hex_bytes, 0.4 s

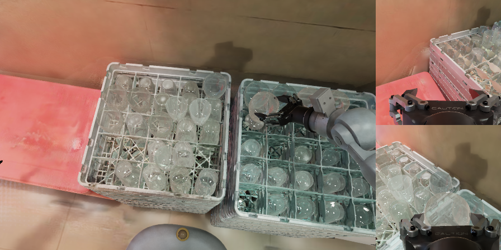R 244 745 359, -43 71 55, 78 -1 63, 86. L -560 723 206, 52 59 62, 79 -5 -62, 101. Camera 1667, 0 93 37, 100 0 0

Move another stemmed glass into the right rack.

68F7F196D80080080045C800800800800800800000
